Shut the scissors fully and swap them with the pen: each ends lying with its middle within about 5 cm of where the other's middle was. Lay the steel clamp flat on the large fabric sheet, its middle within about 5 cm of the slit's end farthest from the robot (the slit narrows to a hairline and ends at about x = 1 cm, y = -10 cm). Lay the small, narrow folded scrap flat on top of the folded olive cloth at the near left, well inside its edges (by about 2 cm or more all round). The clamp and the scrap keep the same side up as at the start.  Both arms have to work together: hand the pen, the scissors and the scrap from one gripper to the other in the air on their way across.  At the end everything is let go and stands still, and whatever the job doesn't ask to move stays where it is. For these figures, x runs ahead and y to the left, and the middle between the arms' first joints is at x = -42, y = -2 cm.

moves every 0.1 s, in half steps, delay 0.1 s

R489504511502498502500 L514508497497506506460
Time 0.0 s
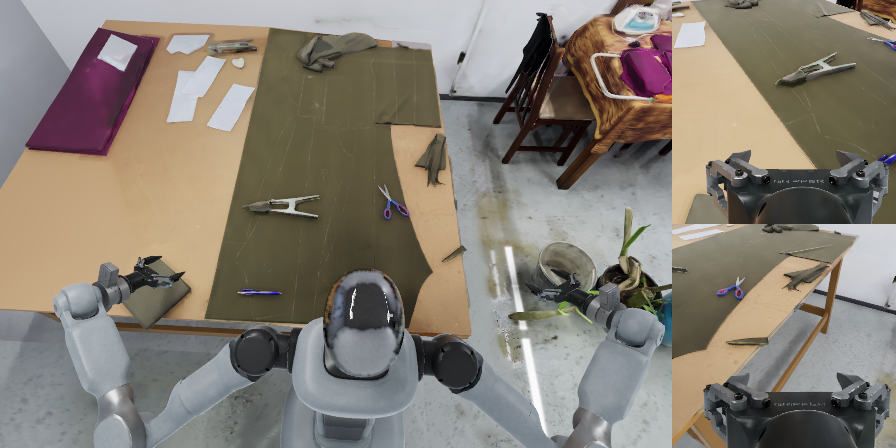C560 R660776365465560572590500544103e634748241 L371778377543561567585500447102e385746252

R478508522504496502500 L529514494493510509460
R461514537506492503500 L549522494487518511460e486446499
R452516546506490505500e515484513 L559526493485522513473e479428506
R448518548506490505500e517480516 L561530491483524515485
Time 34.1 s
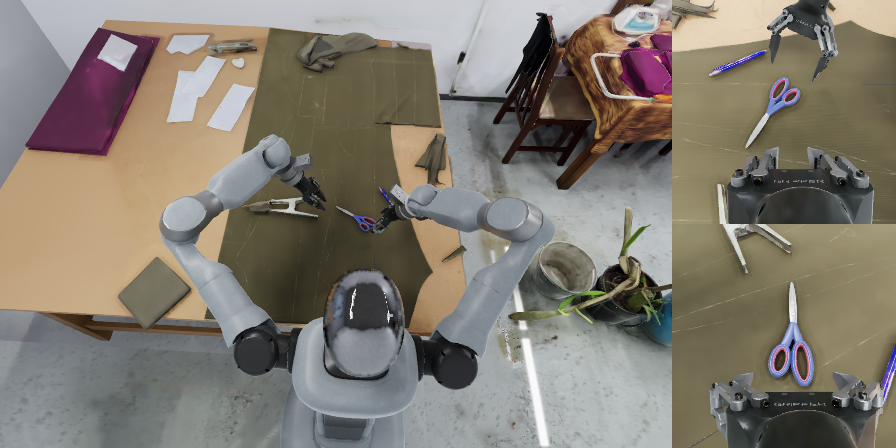C560 R537806431459587527555500584095e606682356 L492780433550586499495502400036e404699363

R479540514500496500500
R479536512
R483528511
R485522509
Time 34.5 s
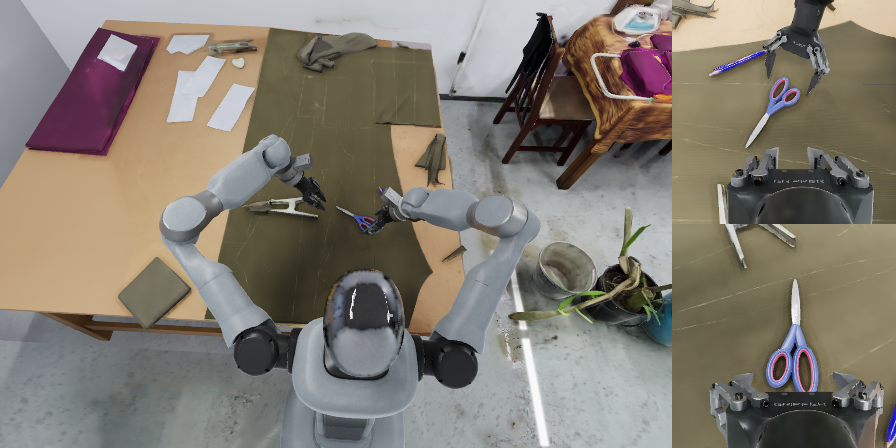C560 R533814434458587526553500585095e603687361 L492780433550586499495502400036e404699363

R491510507500500500460
R498504504500500500460e504510502
R498500502500500500460e506506501
R500500502500500500460
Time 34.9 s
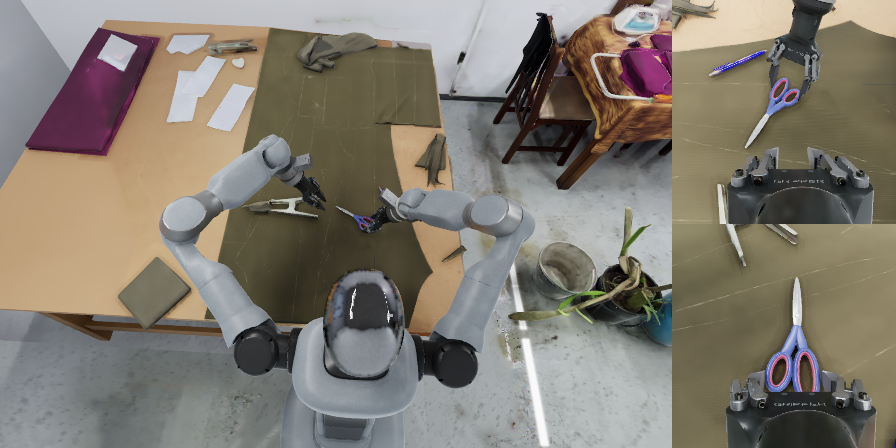C560 R531816434458587525552500585066e602689363 L492780433550586499495502400036e404699363

R500500502500500500460
R500500502500500500460
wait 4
R500486500
R500474500
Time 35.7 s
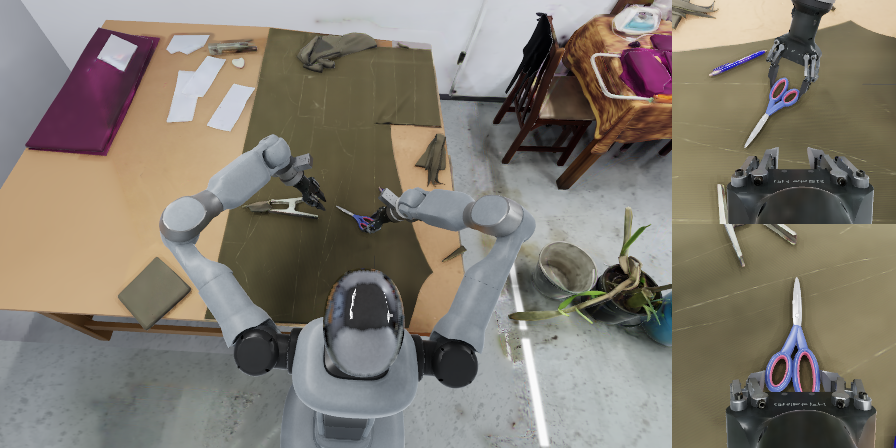C560 R531816435458587525552500585066e602689362 L492780433550586499495502400036e404699363

R498456502
R498448500
R498454502
R498464500
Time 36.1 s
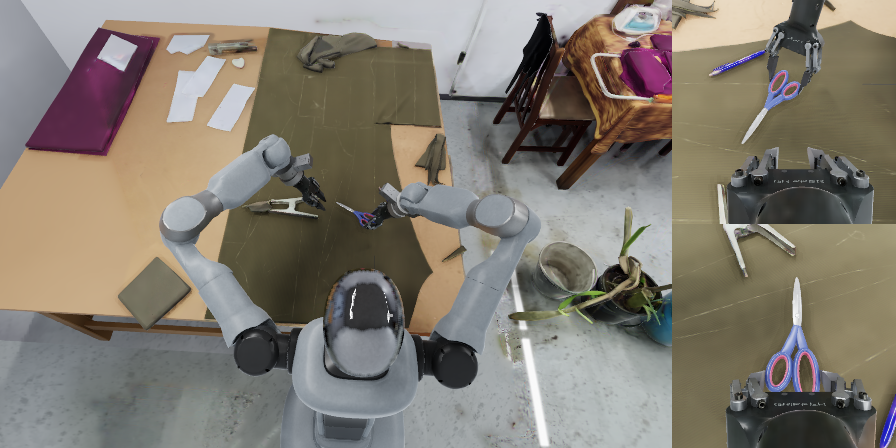C560 R532808435458587525552500585066e603685360 L492780433550586499495502400036e404699363

R498482498
R498492500e510502497
Re510506499
hold
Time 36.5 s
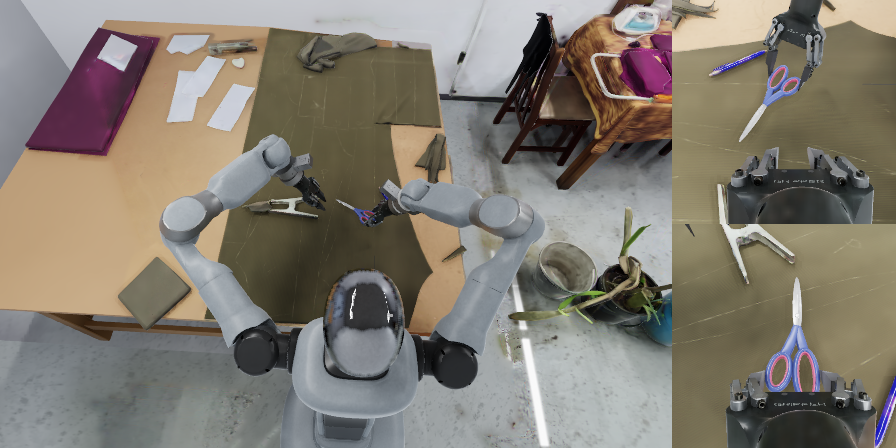C560 R531805435458587525552500585066e604684358 L492780433550586499495502400036e404699363

hold
hold
hold
R491496489500498500490 L500500500500500500516
R480492478500494500490 L500500500500500500516
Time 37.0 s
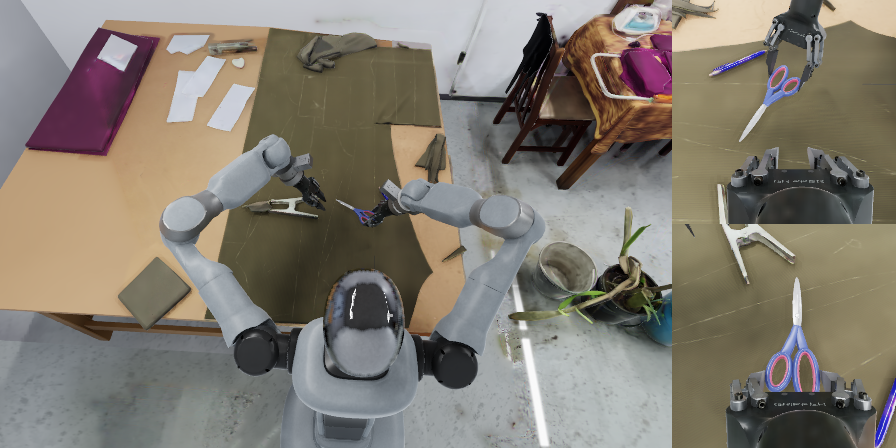C560 R531805434458587525552500585066e604684358 L492780433550586499495502400039e404699363

R467488467500490500490 L500500500500500500510
R461486461500488500490
R456484456500486500490 L503506486500508500500
R456484456500486500490 L504510472500516500500
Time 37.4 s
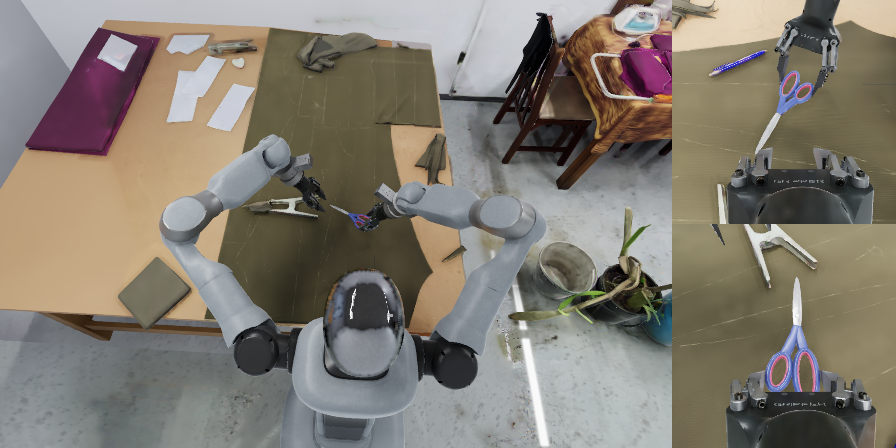C560 R525803428456587522547501588066e603681357 L492780433550586499494502400051e404699363

R456484454500486500490 L508520455498522500500
R458484454500486500490 L511526445498526500500
R458484456500486500490 L513534447498524502500
R457484458502486500490 L514536455500520502500
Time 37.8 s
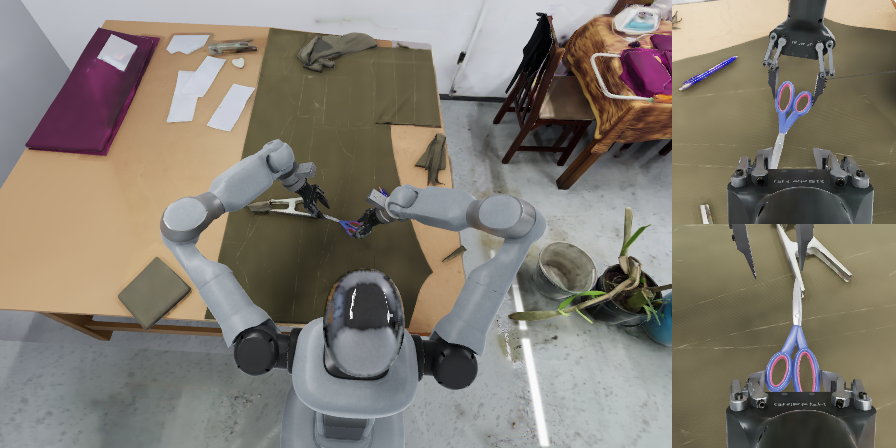C560 R517800419455587518538501592066e602678356 L494783425550586491478502403051e404699363

R465488465502488500490e500498498 L517540465500514500500
R476492474500492500490e504502500 L518536473498508500500
R487496485 L509524485e509500507
R495498494 L509520491
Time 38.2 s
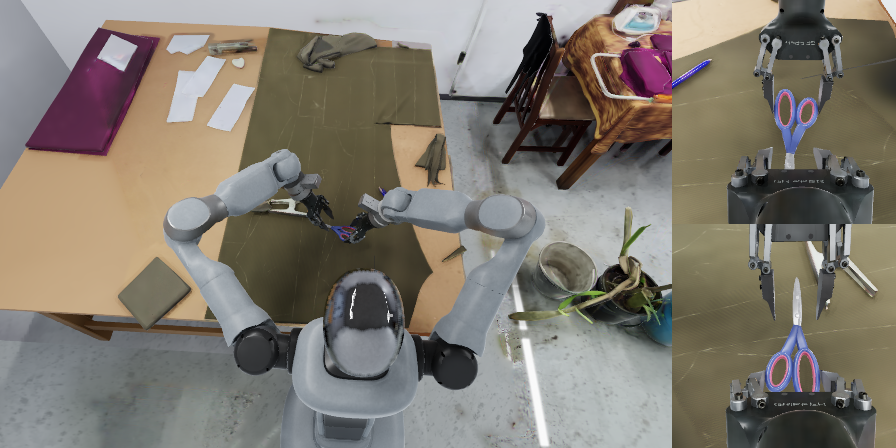C560 R511798413453587516532500595066e601677356 L497790419548586486470502405051e405701364

L508520495
L511520493
L507518493
L505514494
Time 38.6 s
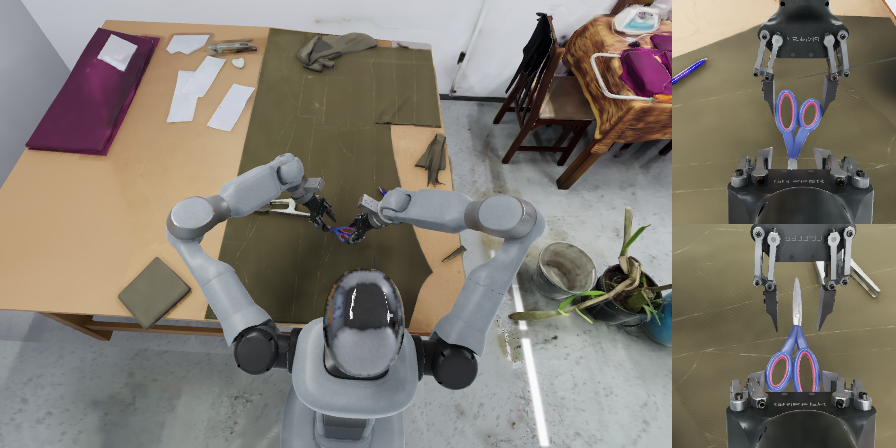C560 R511798413453587515532500595066e601677356 L499794418548586486469502405051e406701366

L505512494
L506512495
L506514495
L506514497
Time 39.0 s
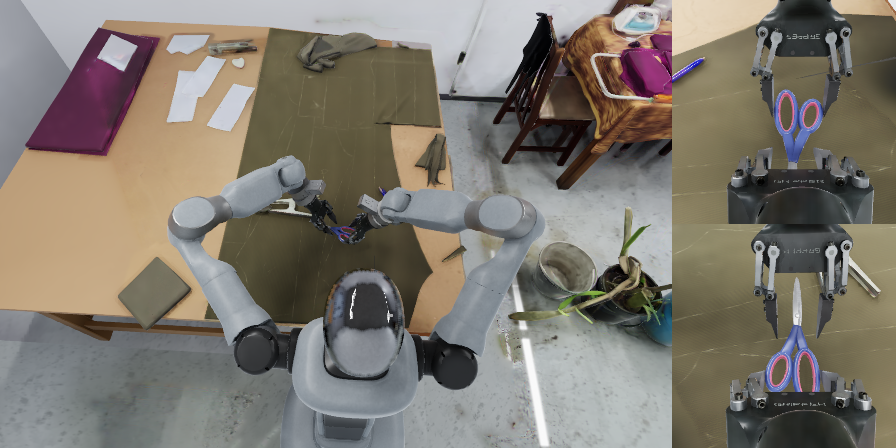C560 R511798413453587515532500595066e601677356 L500796418548586486469502405051e407702366

L502510496
L500504498500500500460
L498502498500500500460
L498502498500500500460
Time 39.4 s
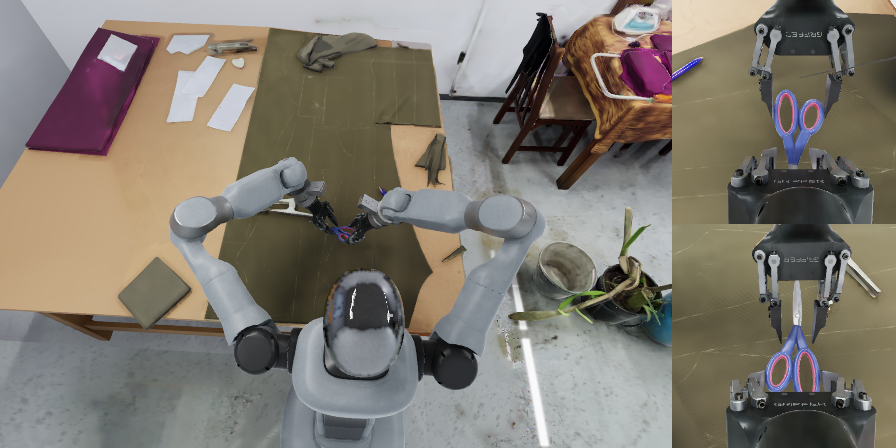C560 R511798413453587516532500595066e601677356 L501797417548586486469502405033e407703367

L498502500500500500475
L498502500500500500475
L498500500500500500475
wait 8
R500500500500500500528
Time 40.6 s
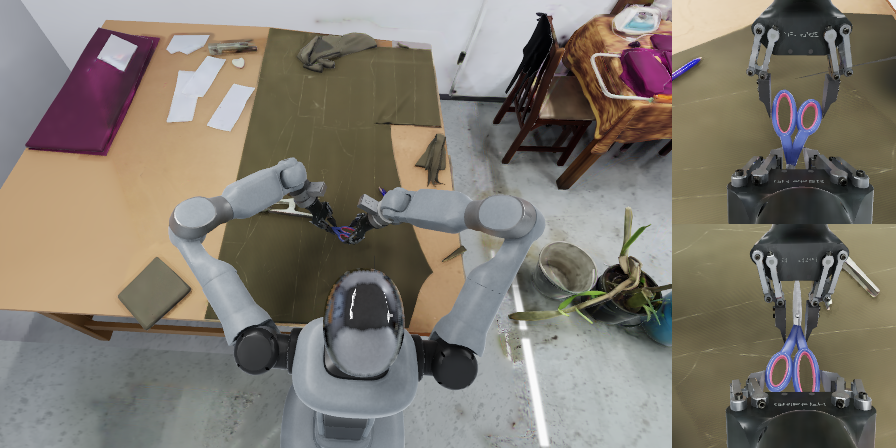C560 R511798413453587515532500595066e601677356 L501797417548586486469502405026e407703367

R500500500500500500528
R502502500500500500523
R502502502500500500507
hold
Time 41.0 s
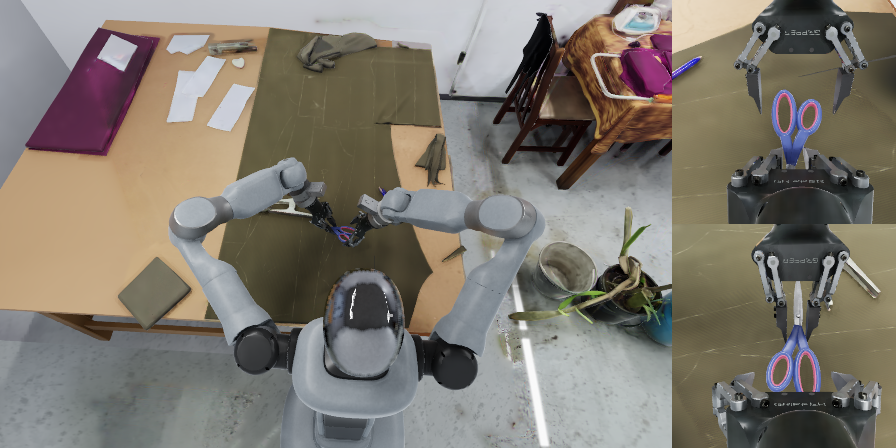C560 R510797413453587515531500595092e601677356 L501797417548587486469502405026e407703366

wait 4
R510486499 L489502489500498500490
R516472495 L476504480500494500490
R533460493500498498500 L461506464500490500490
R545458490500494498500 L454504456500490500490
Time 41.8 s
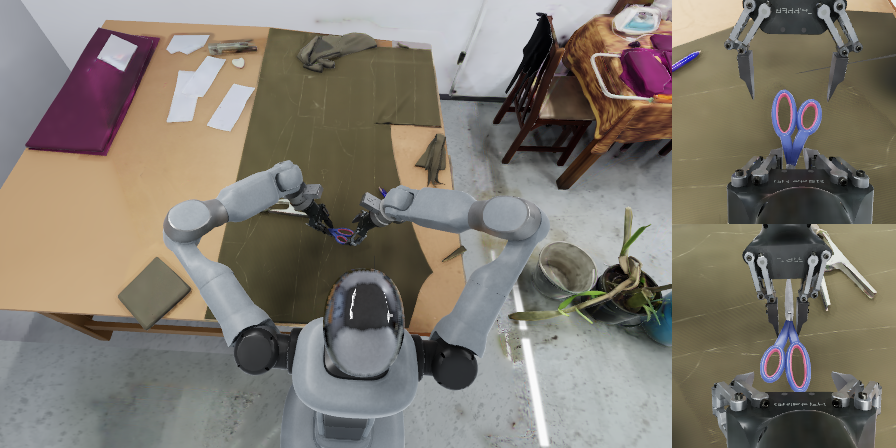C560 R513794412453587515531501595092e603676353 L497798415549586488473502404026e403703363

R559470495500490496500 L452506450500490500490
R567486496498488496500 L454506450500490500490
R570500500498488496500 L452506450500490500490
R570504502501486494500 L452504452500490500490
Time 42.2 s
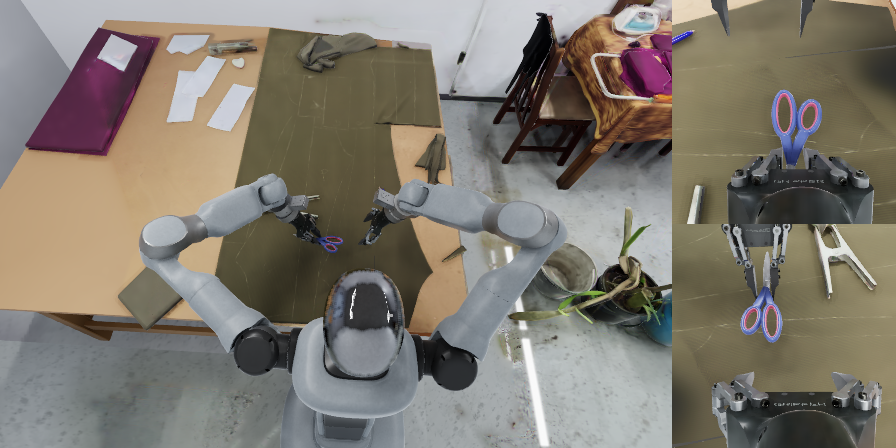C560 R525789410455589510522501597092e608672347 L486799406549587492481502402026e391704352

R568506500501486494500 L454504450500490500490
R568506502500486496500 L454504452500490500490
R570508502498486496460 L454506452500490498490
R570508502499486494460 L454506452500490498490
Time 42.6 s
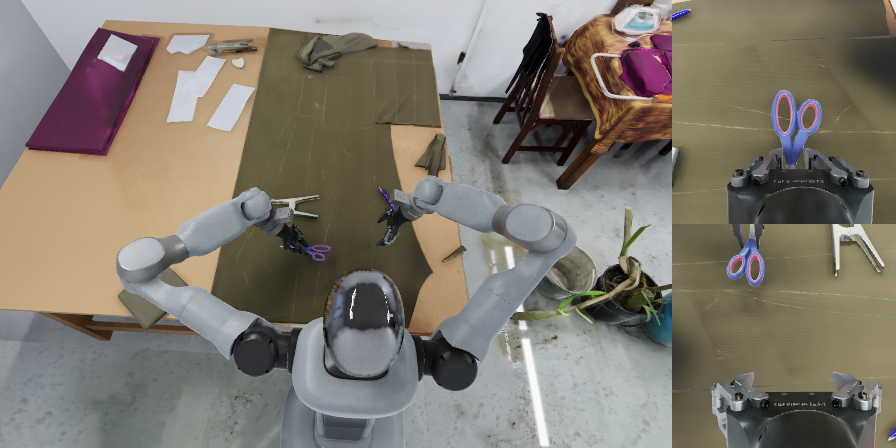C560 R539791409457590504510500599087e612673345 L475801397550587497490502401026e380708337

R568506504501486494469 L454504450498488500490
R568506502501486494489e527514490 L456502452500488500490
R570506502501486494500e529518490 L456504454500490500490
R564506502500486496500 L456504452500490498490
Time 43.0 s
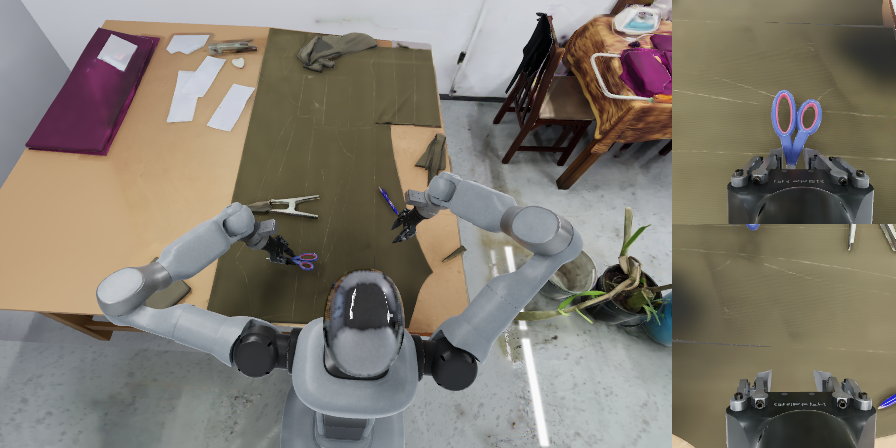C560 R553793409462592499498500600051e615674343 L464802388550587501500502400026e372717320

R566508502500486496500 L454504454500490498490
R568510500501486494500 L456504454500488498490
R570510500501486494500 L456502456500488500490
R568508500500486496500 L456500456502490500490
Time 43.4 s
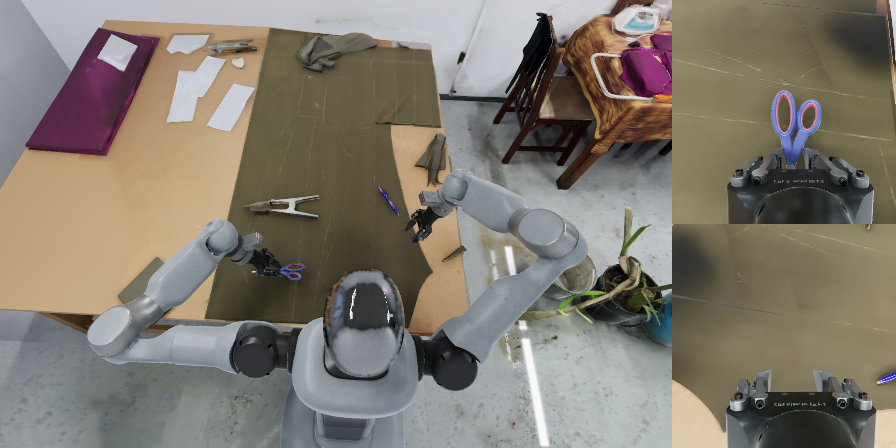C560 R567795409466594495486500599051e619677342 L453804378549587505509501400026e369730300

R568508500503486494500 L457500460502490498490
R568510500503486494500 L457504460500488498490
R566508498500484496500e525520492 L461514466502490500490
R570508500501486494500e525522490 L467522469502492500490e513496437
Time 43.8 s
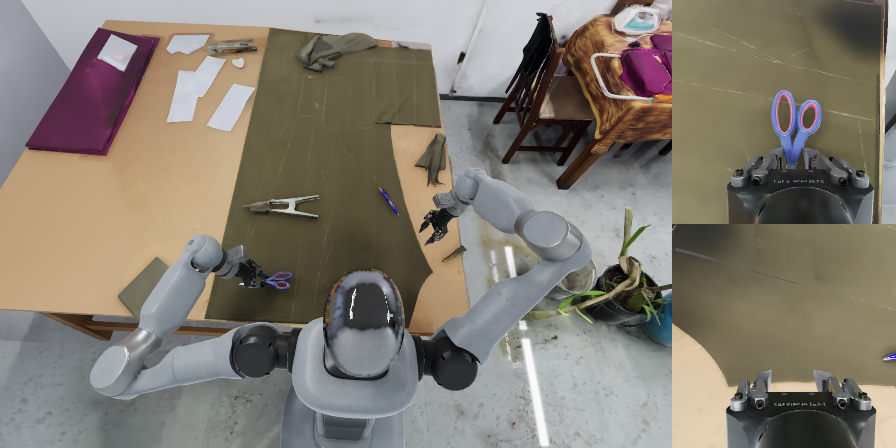C560 R581796408470595492474500597051e621678340 L443805370549587509517501401026e372741282

R566508502502486496500 L478528478e505476460
R564506502502484496500 L485534489500496500490
R568510500503486494500 L494534495
R568510500503486494500 L498534496
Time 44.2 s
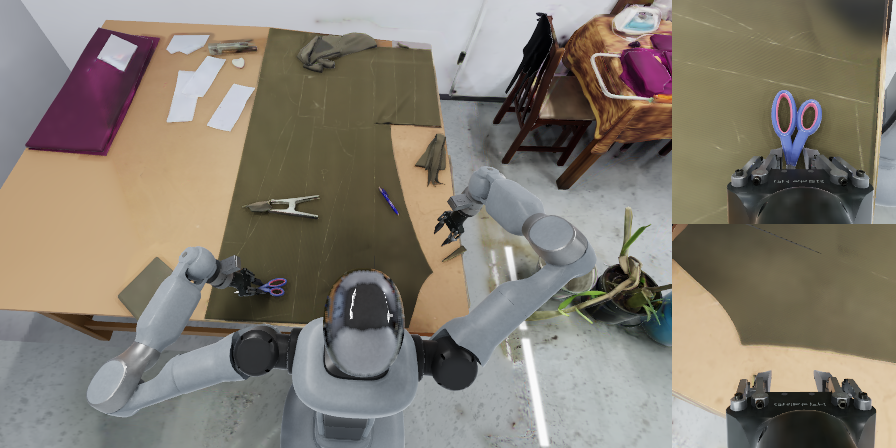C560 R596798408476596490461500592051e626682339 L439812366549586512521502402026e373739274

R568508498502486496500 L500518498e495482506
R562508499502488496500 L500506500e495480506
R540506499502494496500
R532504499502494498500e517516491
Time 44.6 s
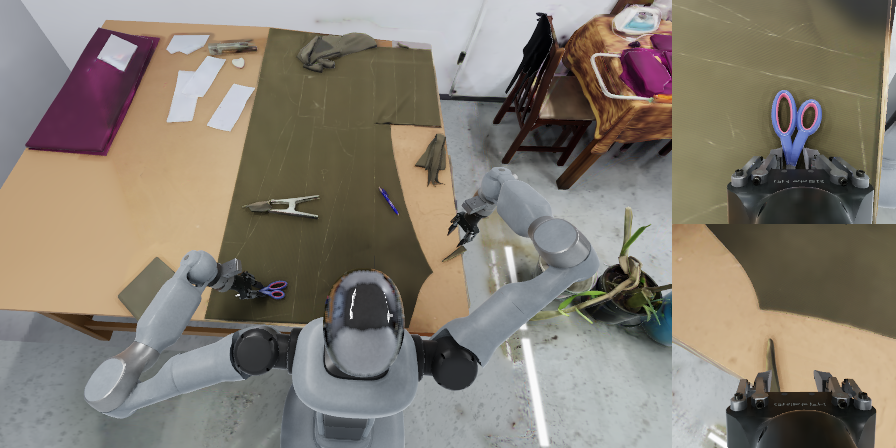C560 R607800408479597489454500589051e628684338 L439815366549586511521501402026e373737274

R532504499500492498500e519520492
R528504500502494498500
R520502502502494500500
R514500501
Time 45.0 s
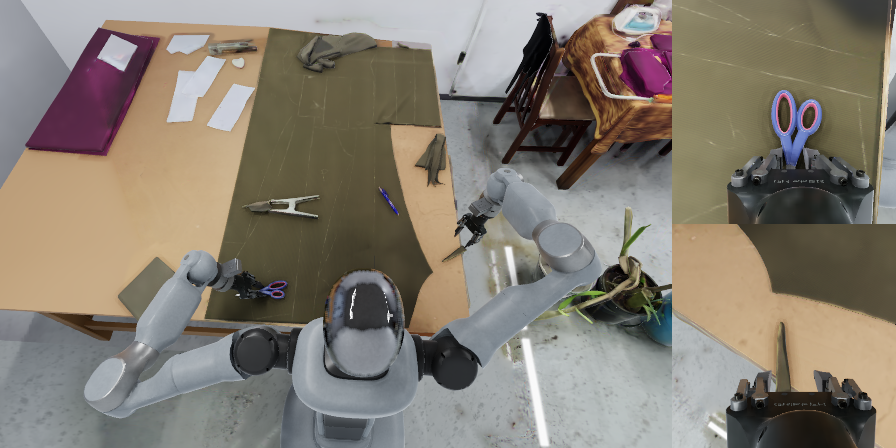C560 R614801408482598489449500586051e630687336 L439815366549586512521501402026e373737275

R516500501500498498500 Le498486504
R514502501502496498500 Le496484504
R512502501e513514493
R512502499500498500500e515516493
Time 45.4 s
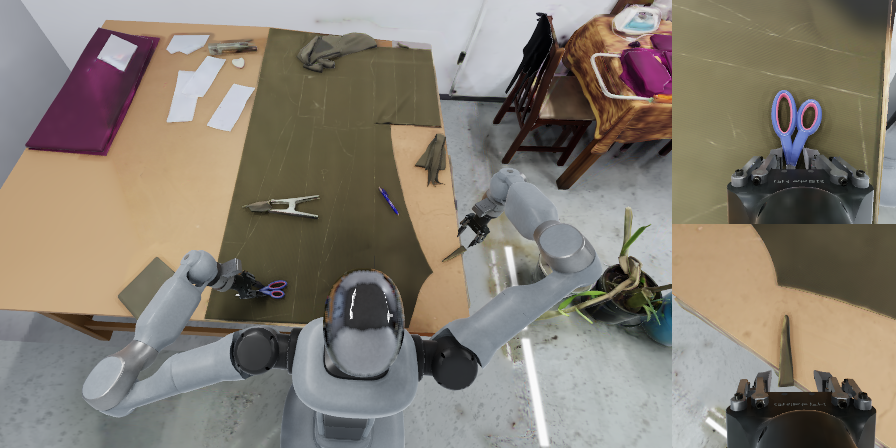C560 R617801408483598489447500585051e631687336 L439815366549586512521501402026e372736275

R510500501
R508500503502496500500
R506500503
hold
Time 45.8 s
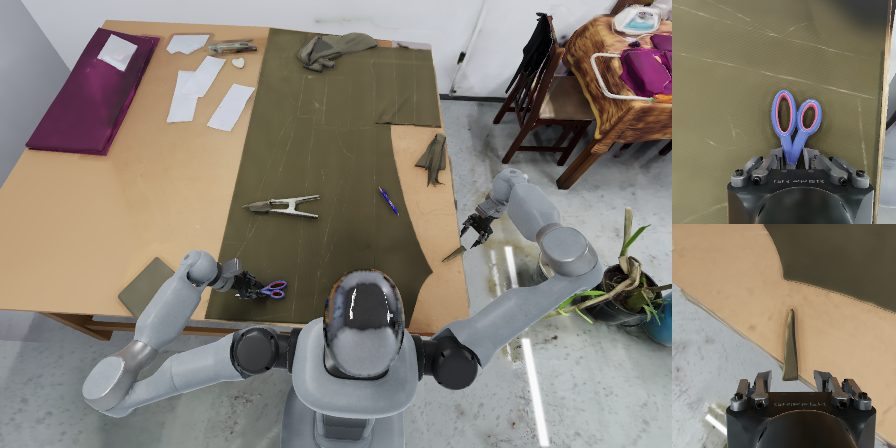C560 R619802407483598489445500584051e633689335 L439815366549586512521501402026e372735275

hold
hold
R496512500 L500500500500502500527
R494524499 L500500500500502500527
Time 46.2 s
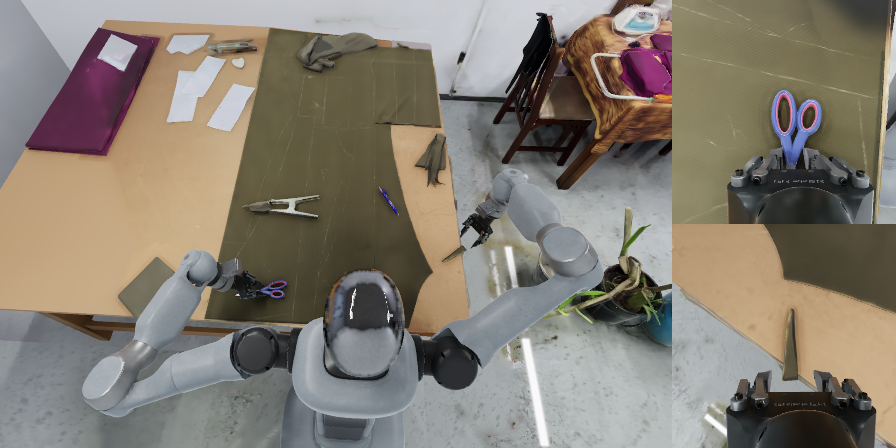C560 R619802408483598489445500583051e633690335 L439815366549586512521502402027e372735275

R493540493498498500500 L498500500500500500523
R491548493 L498500498500500500508
R489546493498496500500e509532507 L500484498
R490540495e512534503 L500470498
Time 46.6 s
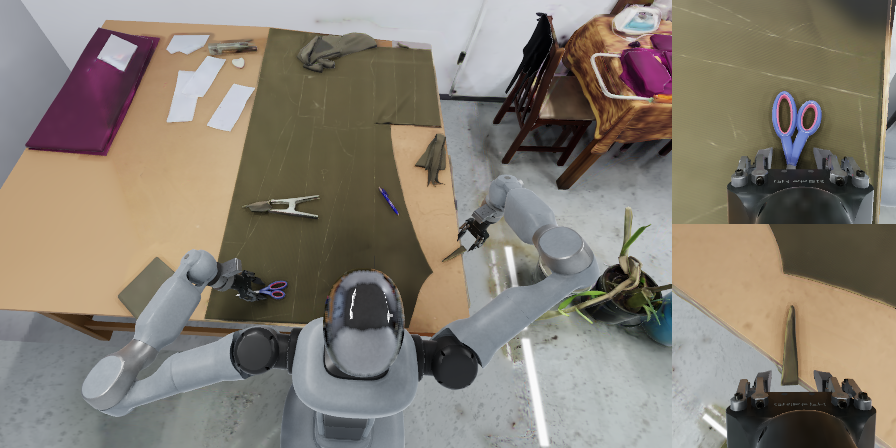C560 R618810407484598489444500583051e633693337 L439814366549586511520501402052e372735275

R488532495 L500452502
R492528495 L500440502e500488496
R494514497500500500460 L502448504e498484500
R496506498500500500460 L500464500
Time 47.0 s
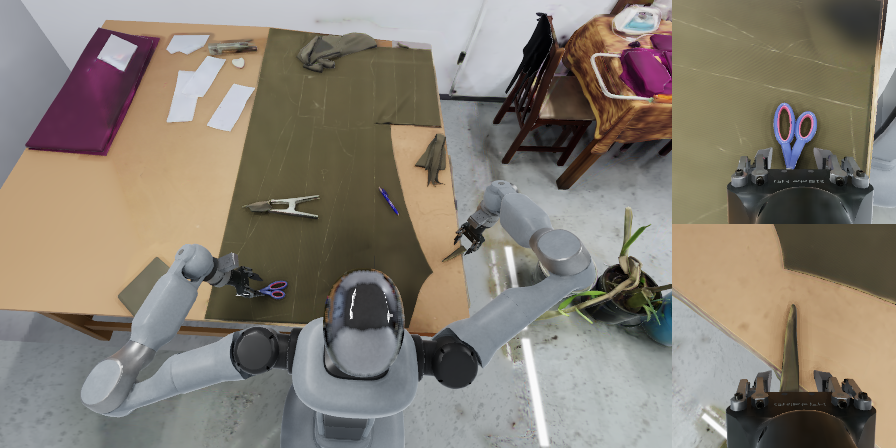C560 R617816407484598489443500582046e634697338 L439804366549586512521502402052e373735274

R498500500500500500462 L502482498
R498500500500500500480e506508495 L502494500
R498500500500500500481e506508495
R498500498500500502482
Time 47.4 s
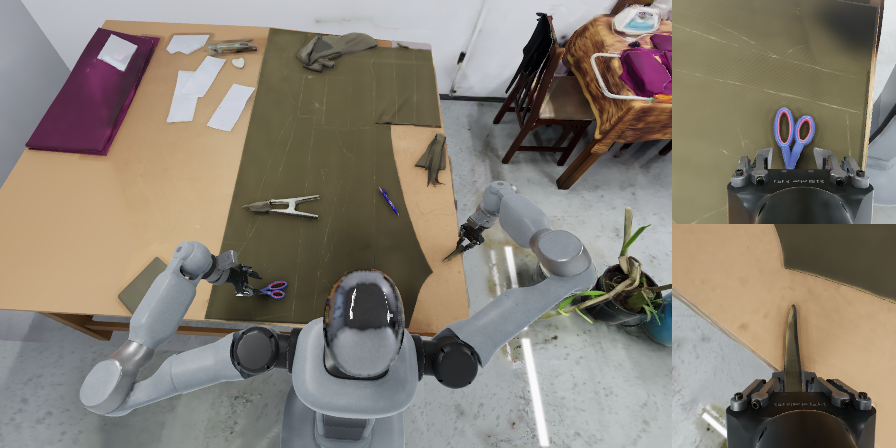C560 R616816407484598489443500582020e635698338 L439801366549586512520502402052e373734274

R500488498500500500482
R500474500
R500466502 Le498480502
R500470500 Le498476502
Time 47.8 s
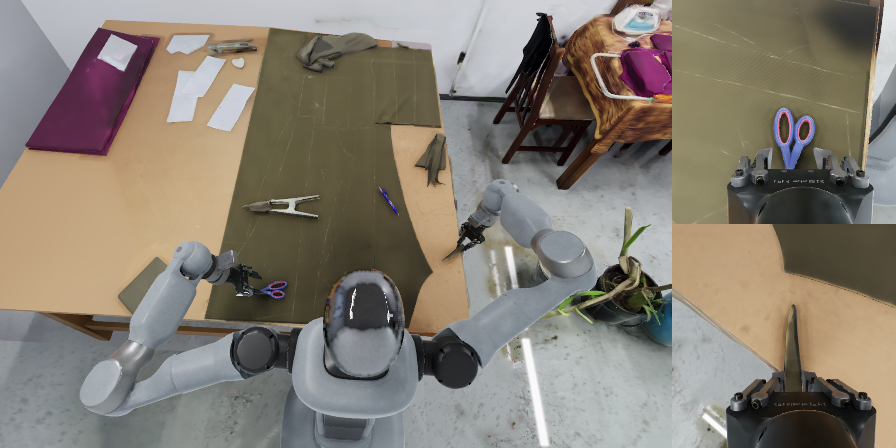C560 R616813406484598489443500582020e635697337 L439801366549586512520502402052e372734274

R500476500
R500480500
R500484500e509506491
R500486500e509508493
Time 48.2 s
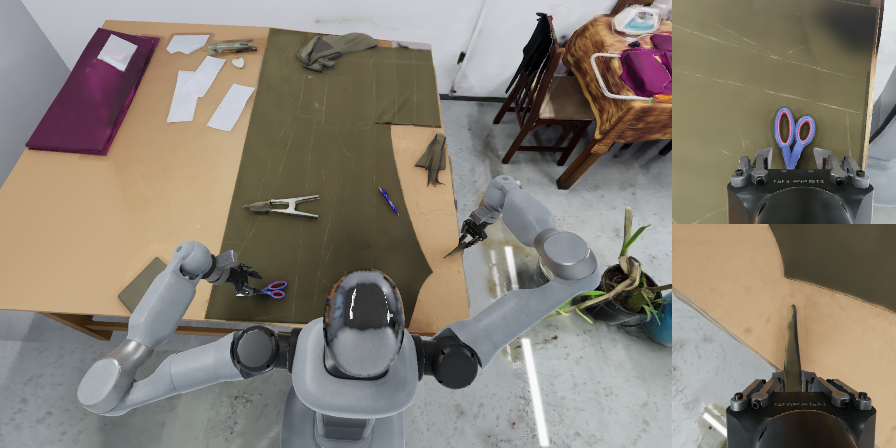C560 R617808406484598489443500582020e636695335 L439801366549586512520502402052e372731274

R498488502 Le498480502
R500488500 Le498482502
R498486502
R498488502
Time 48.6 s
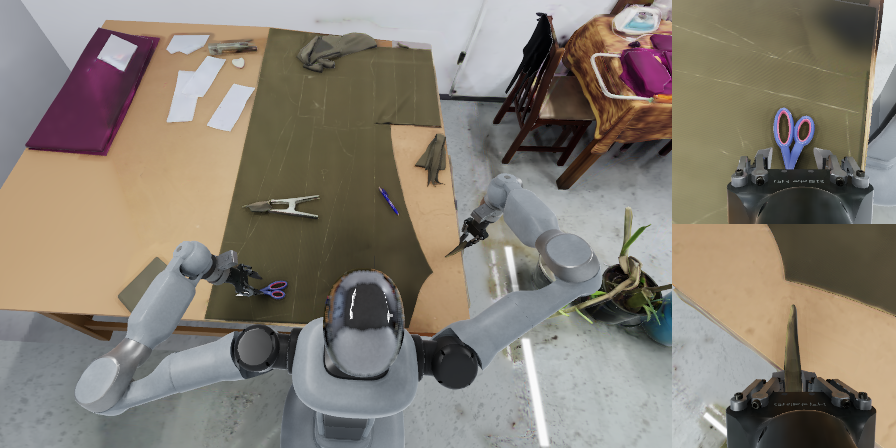C560 R617806406484598489443500582020e636695334 L439801366549586512520502402052e372730274

R498492502
R500496500
hold
hold
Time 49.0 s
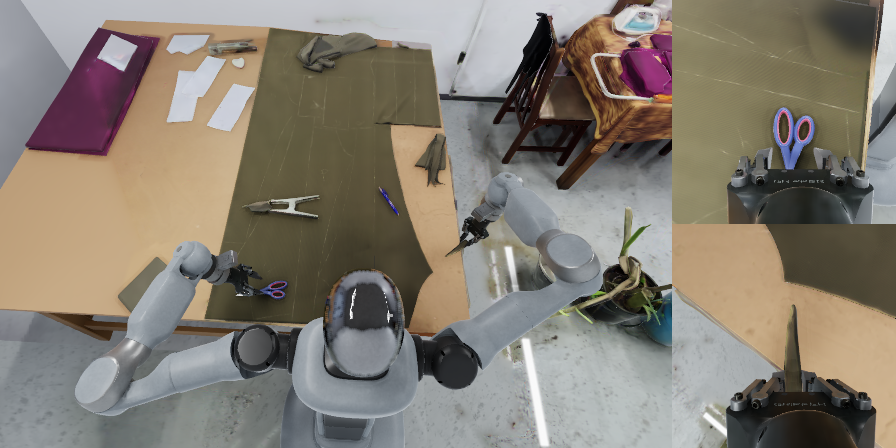C560 R617805406484598489443500582020e636695334 L439801366549586511520502402052e372729274

hold
hold
hold
hold
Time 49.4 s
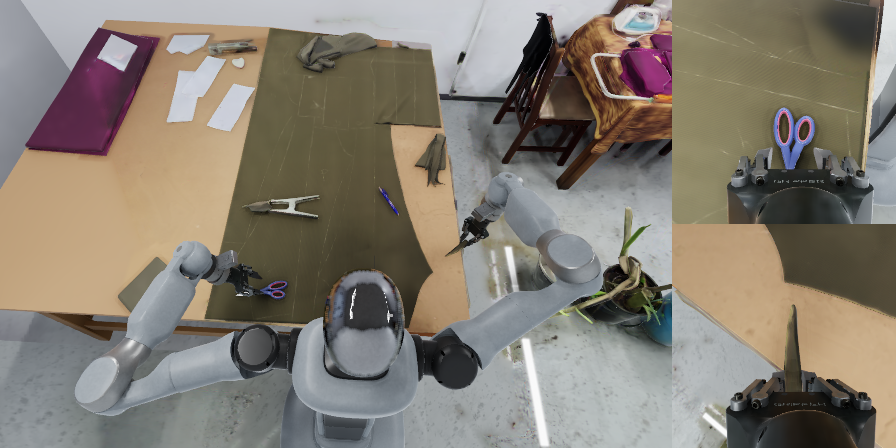C560 R616805406484598489443500582020e637695333 L439801366549586512520502402052e372729274

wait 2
R482500500 L500500500500500500492
R464498499 L500500500500500500492
R442496497 L500500500500500500494
R430494498500500502490
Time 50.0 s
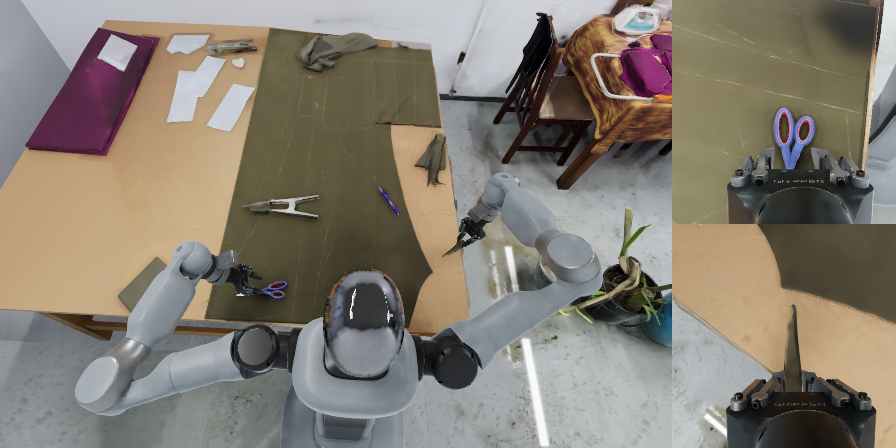C560 R611805406484598489444500583020e636694334 L439801366549586512520502402045e372729274

R424494497
R426494500500502500490
R424492497
R424492497
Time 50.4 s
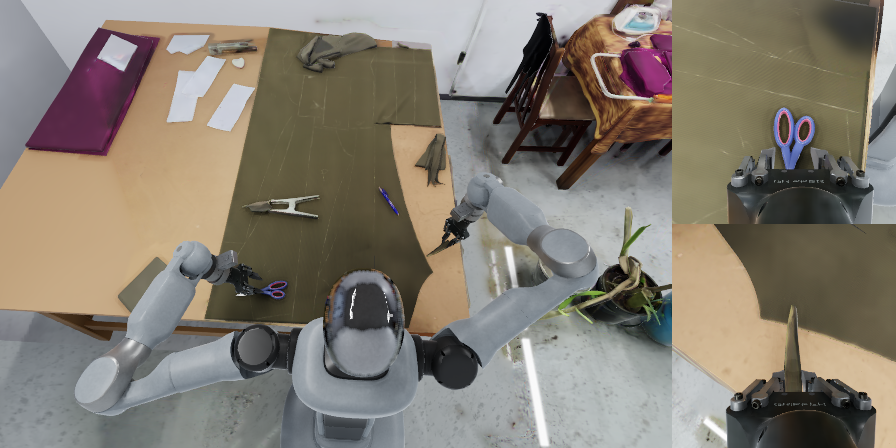C560 R598804406483598489446500584020e633692337 L439801366549586512520502402044e372729274

R424494497500500500490
R426494498
R426494496500500500490
R426496496
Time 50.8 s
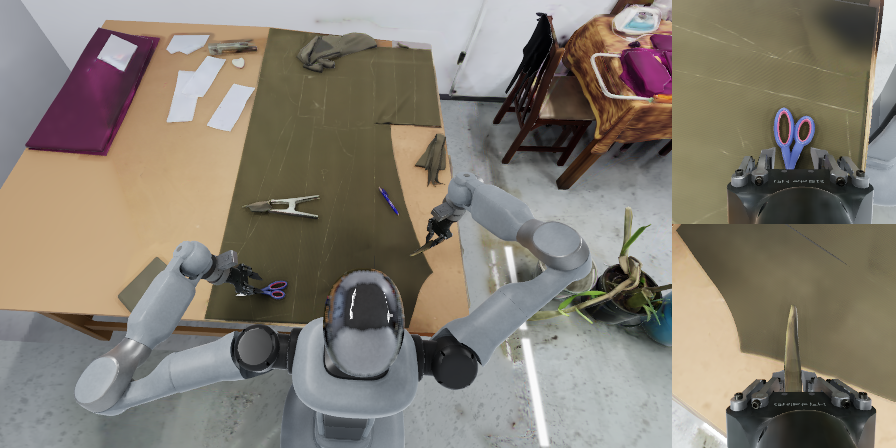C560 R581803405484598489447500585020e628689341 L439801366549586512520502402044e372729274

R426496496500500500490
R426496496
R426496496500502500490
R424496495
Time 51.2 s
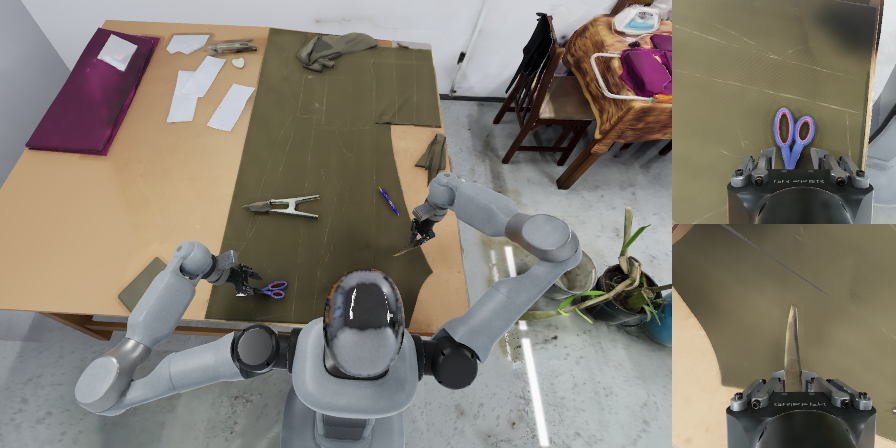C560 R568802405483598490448500585020e623687345 L439801366549586512520502402044e372729274

R426496496
R426496496500500502490e474502526
R426496496e474504526
R424496495500502500490
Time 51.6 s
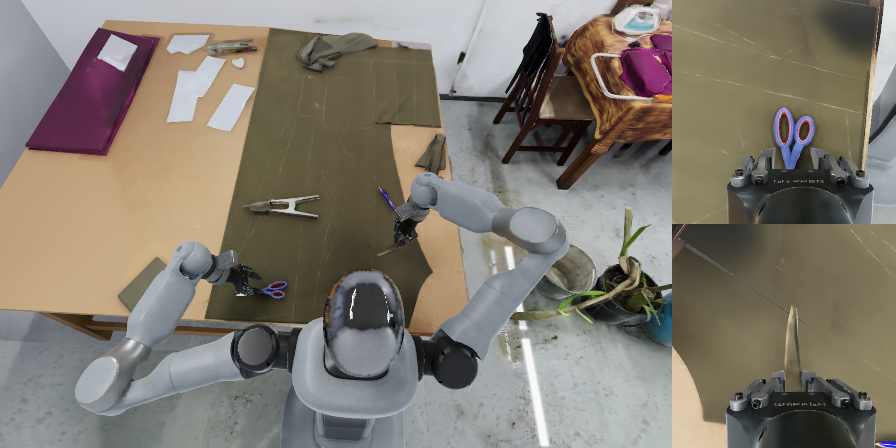C560 R554801404483598490449500586020e617686351 L439801366549586512520502402044e372729275

R424496495 L511496509500496498500
R426496496 L524492520501494494500
R428496496500500500490 L540486530503492490500
R426496498 L547484534503490488500
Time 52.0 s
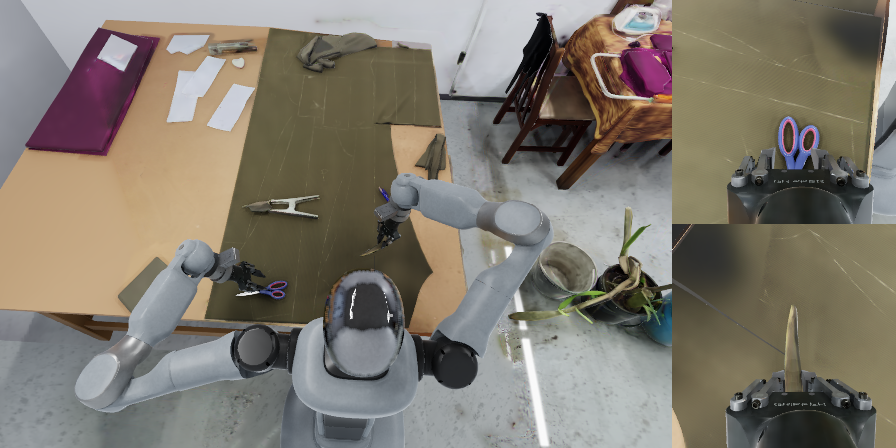C560 R539800403483598490450500587020e610686356 L443799369551585514523502403044e371729277

R426496500500502502490 L551484535503490488500
R426496500e464510527 L551484535503490488500
R428496500502502500490 L551484535503490488500
R426494498 L551484537503490488500
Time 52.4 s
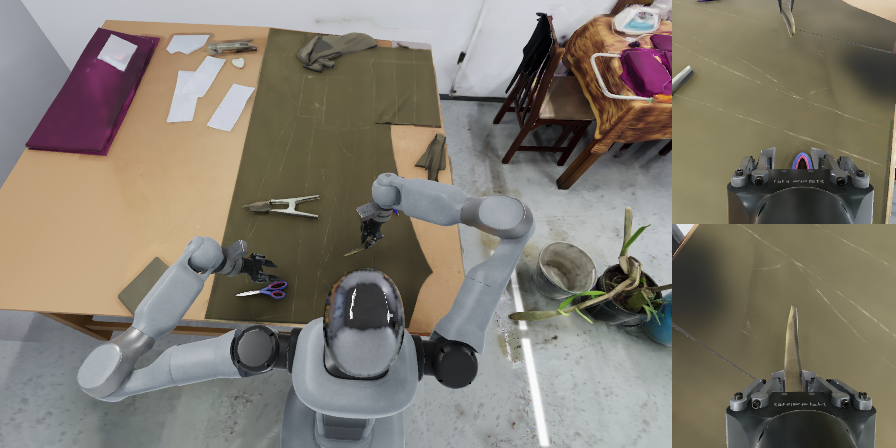C560 R524799402483598490452500588020e601686361 L453795377558579521531502405044e370730282

R426494498500502500490 L551484537503490488500e495488536
R426496500 L551484535503490490500e495486536
R426496500e458520526 L549486534505492490500
R426496500500502500490e458524524 L551484535505492488500
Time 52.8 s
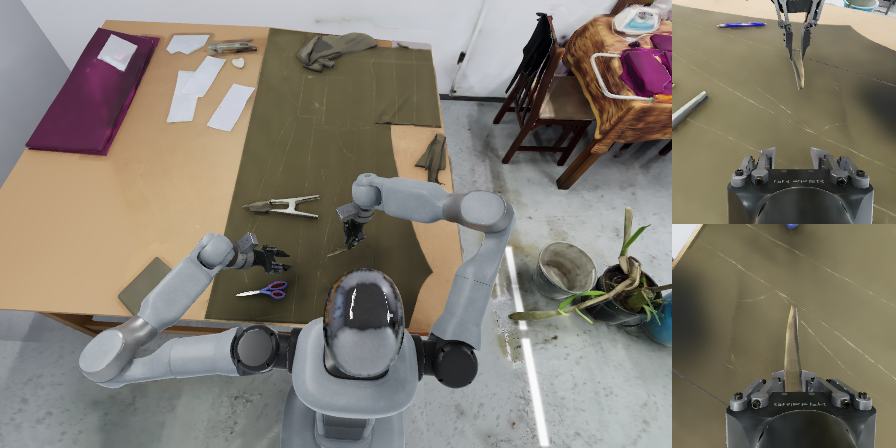C560 R510798402483598491453500588020e592687366 L464791385562573528539502408044e369728290

R426496500 L549494532503492490500
R428494498 L546500528503494492500
R456496500 L527504514
R468498501500502502490 L523512512500498498500
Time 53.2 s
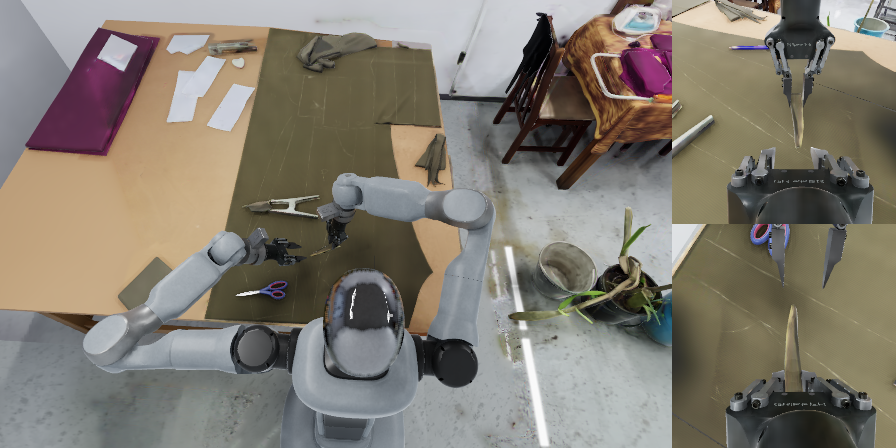C560 R496797401483598491454500589020e583690370 L474790392566568533544502410044e369727298

R470498501 L529518517
R474498500 L521518508500498500500
R488500501 L513516507
R496500502 L516518505
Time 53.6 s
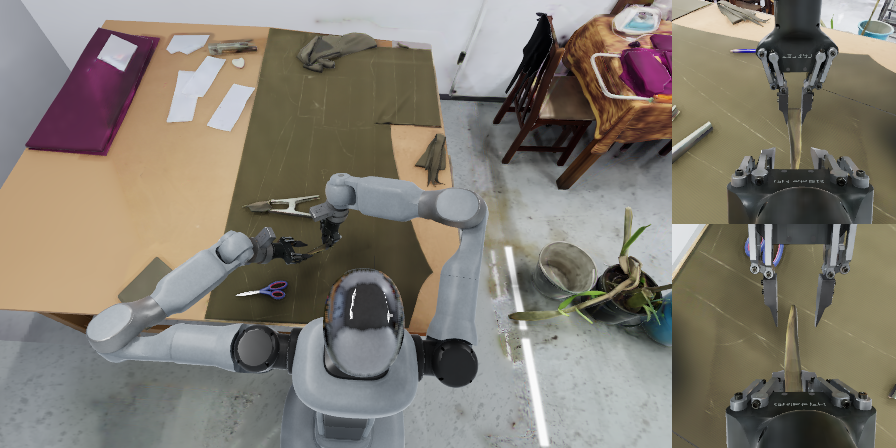C560 R491797401482598491455500589020e580691371 L479792395565567535546502411044e369725305

L516518505
L508516505
L506514505
L506512503
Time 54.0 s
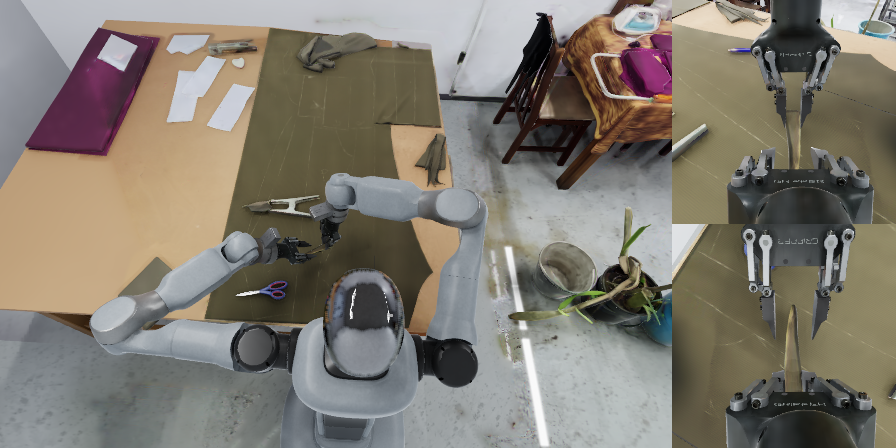C560 R491797401482598491455500589020e580691371 L482795396566567535545502411044e369725308

L506512503
L506512503
L506512505
L504510502
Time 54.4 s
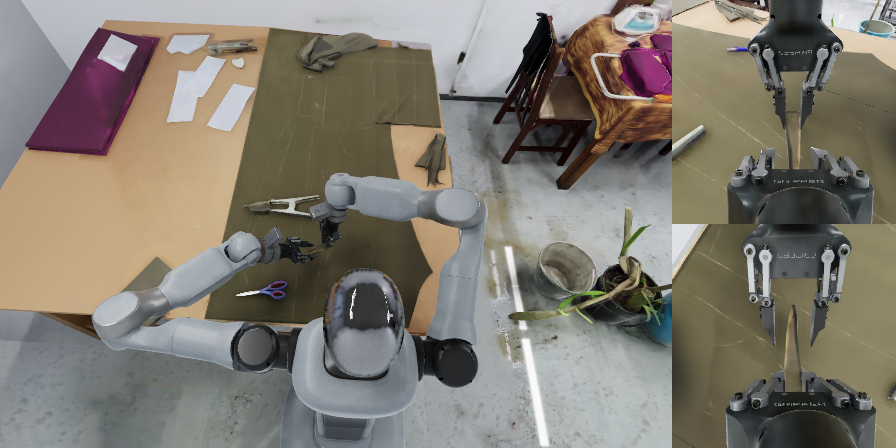C560 R491797401482598491455500589020e579691371 L484796397566567535545502411044e370725311

L500506500498500500460
L498504500498500500460
L496504500500500500468
L498504500500500500485
